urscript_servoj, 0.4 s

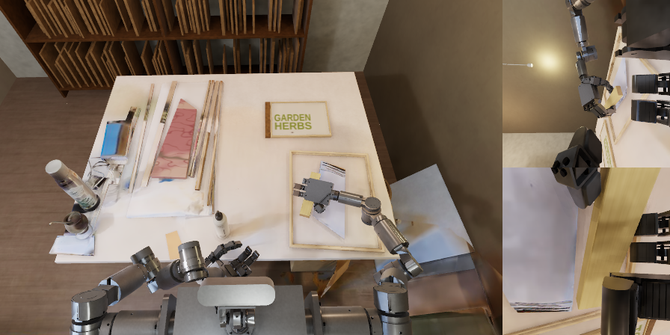R joints -64 63 -127 63 -56 48 -129, 557 -299 85, 25 -12 -96, -75 -65 -12, 47, tips -58 -65 137, -72 -120 139, -47 -136 136, -5 -90 64. L joints -124 -102 -33 119 -22 -119 -24, 286 -6 204, 76 -57 30, -11 -58 -81, 49, tips -57 82 128, -66 139 126, -43 164 129, -11 105 31. Camera -82 -39 1335, 54 0 -84, -1 -100 -1
servoj([-1.1094, 1.0974, -2.2087, 1.0942, -0.9755, 0.8458, -2.2595]) # right
rq_move(158) # right
set_thumb([-0.058, -0.065, 0.137]) # right
set_index([-0.072, -0.120, 0.139]) # right
set_middle([-0.047, -0.136, 0.136]) # right
set_ring([-0.005, -0.090, 0.064]) # right
servoj([-2.1582, -1.7859, -0.5689, 2.0738, -0.3829, -2.0785, -0.4175]) # left
rq_move(158) # left
set_thumb([-0.057, 0.082, 0.128]) # left
set_index([-0.066, 0.139, 0.126]) # left
set_middle([-0.043, 0.164, 0.129]) # left
set_ring([-0.011, 0.105, 0.031]) # left

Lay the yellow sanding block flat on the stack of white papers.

servoj([-1.1066, 1.0431, -2.0989, 0.9135, -0.8975, 0.9643, -2.3645]) # right
rq_move(217) # right
set_thumb([-0.058, -0.064, 0.137]) # right
set_index([-0.072, -0.120, 0.138]) # right
set_middle([-0.047, -0.137, 0.136]) # right
set_ring([-0.006, -0.090, 0.064]) # right
rq_move(157) # left
